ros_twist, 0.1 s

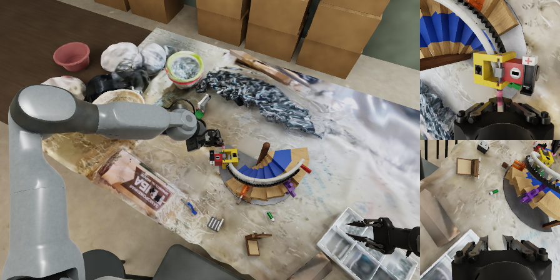R 470 -343 170, 11 54 -84, 86 37 35, 28. L 614 139 95, 42 -36 -84, -41 75 -52, 11. Camera 135 -39 949, 47 23 -85, 44 -90 0

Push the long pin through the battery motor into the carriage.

right_twist: {linear: {x: 0.000, y: 0.000, z: 0.000}, angular: {x: 0.00, y: 0.00, z: 0.00}}
right_gripper: {position: 0.028}
left_twist: {linear: {x: -0.010, y: -0.008, z: 0.000}, angular: {x: 0.00, y: 0.00, z: 0.00}}
left_gripper: {position: 0.007}
